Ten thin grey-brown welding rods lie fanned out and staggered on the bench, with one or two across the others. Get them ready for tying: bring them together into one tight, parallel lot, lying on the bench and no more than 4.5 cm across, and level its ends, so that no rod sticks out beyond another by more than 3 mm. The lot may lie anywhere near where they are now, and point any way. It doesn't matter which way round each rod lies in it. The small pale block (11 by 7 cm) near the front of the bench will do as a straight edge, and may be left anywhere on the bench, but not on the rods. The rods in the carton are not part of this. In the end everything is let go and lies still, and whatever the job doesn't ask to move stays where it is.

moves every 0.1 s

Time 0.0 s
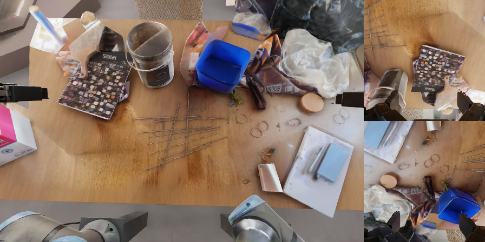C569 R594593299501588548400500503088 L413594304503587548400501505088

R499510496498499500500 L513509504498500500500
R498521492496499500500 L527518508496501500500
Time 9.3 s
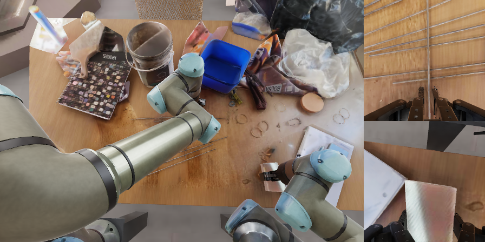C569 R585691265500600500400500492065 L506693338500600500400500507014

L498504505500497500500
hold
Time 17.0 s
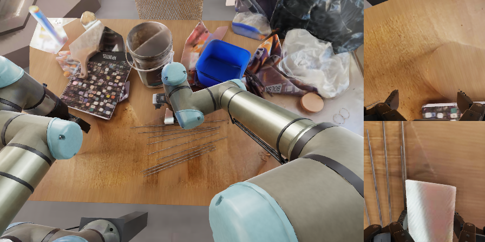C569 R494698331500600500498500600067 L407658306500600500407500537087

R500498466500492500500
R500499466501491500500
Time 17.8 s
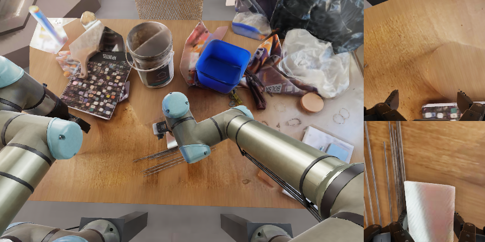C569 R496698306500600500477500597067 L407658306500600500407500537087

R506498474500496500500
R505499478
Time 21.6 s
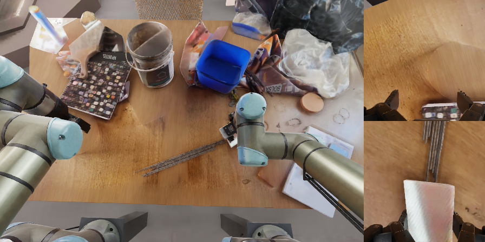C569 R559696310516599506456501590065 L407658306500600500407500537087

R478501491
R477500491501500498490
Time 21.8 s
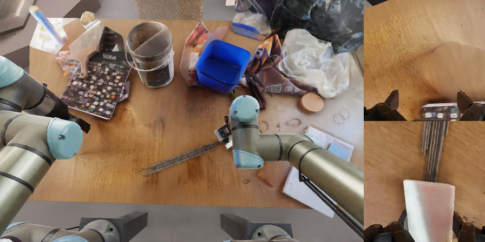C569 R555696309516598507456501590066 L407658306500600500407500537087

R477500491
R478500490501500498490
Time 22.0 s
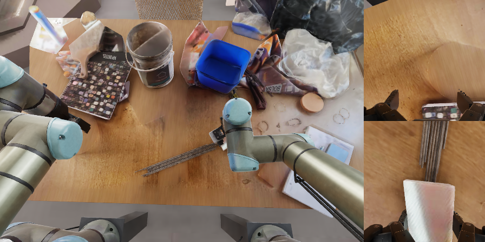C569 R550696307518598507456501590065 L407658306500600500407500537087

R478500490
R478500491
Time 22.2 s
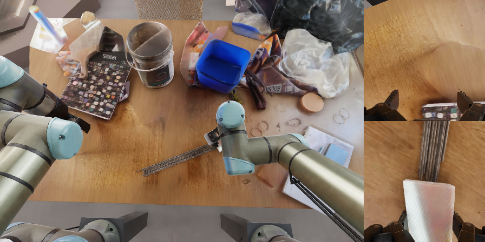C569 R546696305518598508456501590066 L407658306500600500407500537087

R478500491501500499490
R479500493
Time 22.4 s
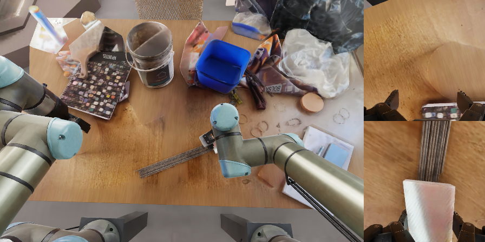C569 R542696304519598508456501590065 L407658306500600500407500537087

R483500493501500498490
R487501495
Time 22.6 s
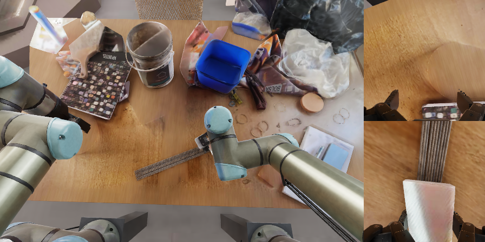C569 R539696303520598509456501590065 L407658306500600500407500537087

R496497498500500500490
R502494501499500502490
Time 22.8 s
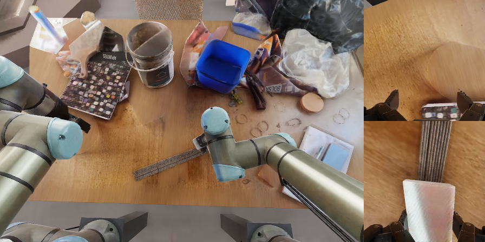C569 R538695302520598509456501590065 L407658306500600500407500537087

R507487503498500506490
R508484503496500509490
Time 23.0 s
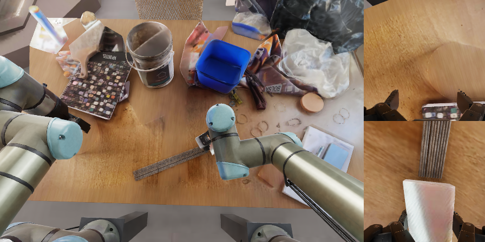C569 R539693303516599507456501590065 L407658306500600500407500537087

R506488503497500507490
R502495502499500503490
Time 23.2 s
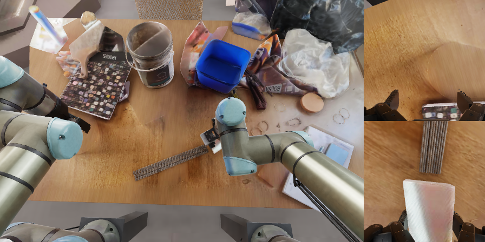C569 R541691303511599505456500590065 L407658306500600500407500537087

hold
hold
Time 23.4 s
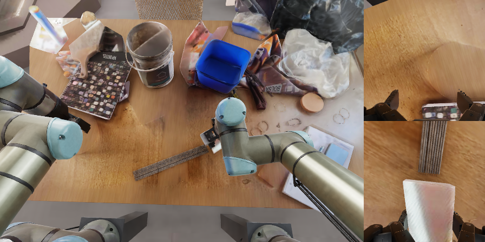C569 R540691303511599506456500590065 L407658306500600500407500537087

hold
hold
R503504500
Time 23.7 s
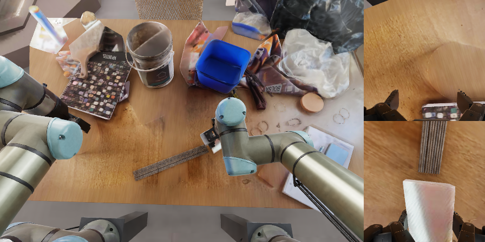C569 R540691304511599506456500590065 L407658306500600500407500537087

R505508501
R508513502
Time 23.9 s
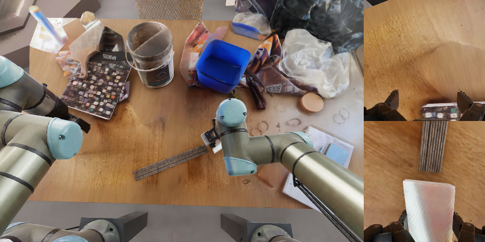C569 R541693304511599506456500590065 L407658306500600500407500537087

R508514503
R506510502500500501514
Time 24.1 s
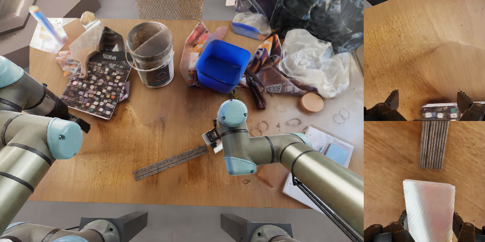C569 R543695304511599506456500590065 L407658306500600500407500537087

R503505501499500501512
R501492500498500504521
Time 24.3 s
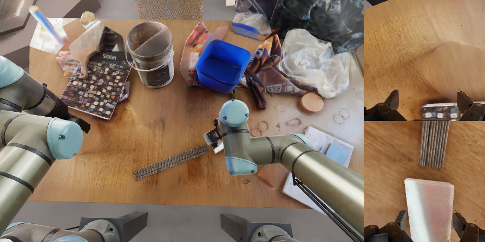C569 R543696304510599505456500590075 L407658306500600500407500537087

R500481500496500507513
R499459501496500509510
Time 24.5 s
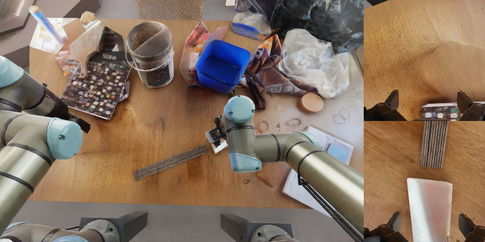C569 R543691304505600502456500590086 L407658306500600500407500537087

R499447500496500508500
R500432501498500504500
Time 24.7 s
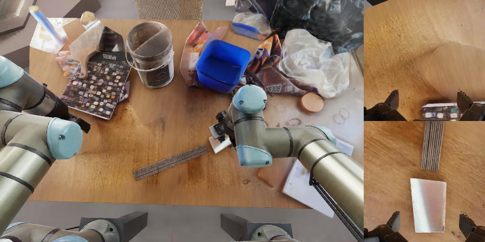C569 R543681304501600500456500590088 L407658306500600500407500537087

R500428501
R500430501
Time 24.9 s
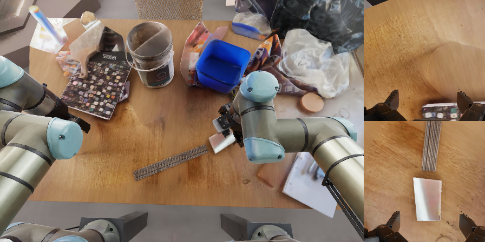C569 R543668304500600499456501590088 L407658306500600500407500537087

R500437500
R500463500
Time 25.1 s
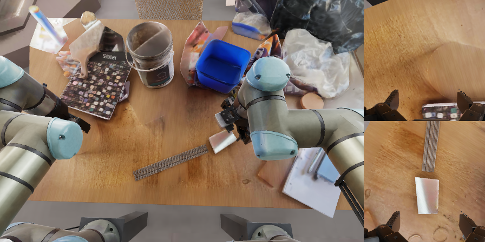C569 R543657304500600499456501590088 L407658306500600500407500537087

R500484501
hold
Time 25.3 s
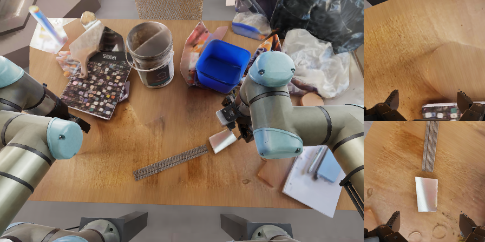C569 R543655304500600500456500590088 L407658306500600500407500537087

hold
hold
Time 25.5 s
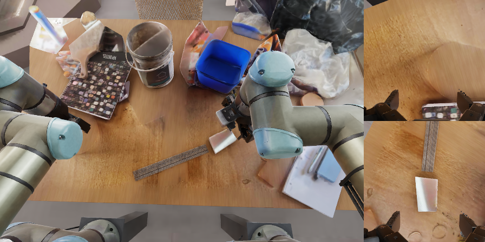C569 R543655304500600500456500590088 L407658306500600500407500537087

hold
hold
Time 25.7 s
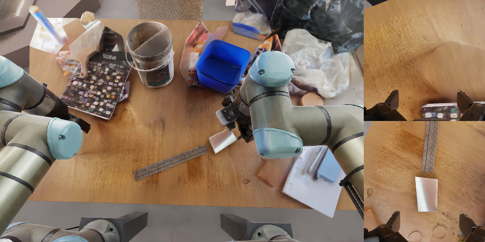C569 R543655304500600500456500590088 L407658306500600500407500537087

hold
hold
